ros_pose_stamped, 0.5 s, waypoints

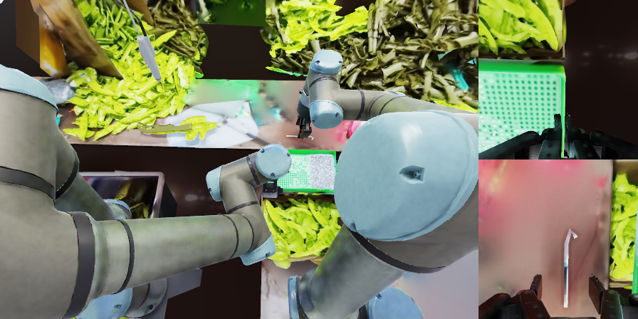R 556 -181 44, 0 0 -100, -100 -2 0, 56. L 386 -62 41, 34 -3 -94, -2 100 -4, 5. Camera 70 -2 763, 43 5 -90, 7 -100 -3
right_pose: {position: {x: 0.5558, y: -0.1809, z: 0.0438}, orientation: {x: 0.715, y: -0.699, z: -0.002, w: 0.000}}
right_gripper: {position: 0.0561}
left_pose: {position: {x: 0.3856, y: -0.0620, z: 0.0409}, orientation: {x: -0.014, y: 0.984, z: -0.020, w: 0.174}}
left_gripper: {position: 0.0047}

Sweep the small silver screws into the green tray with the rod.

right_pose: {position: {x: 0.5584, y: -0.1808, z: 0.0612}, orientation: {x: 0.715, y: -0.699, z: -0.002, w: 0.000}}
right_gripper: {position: 0.0598}
left_pose: {position: {x: 0.3860, y: -0.0627, z: 0.0586}, orientation: {x: -0.014, y: 0.984, z: -0.020, w: 0.174}}
left_gripper: {position: 0.0000}
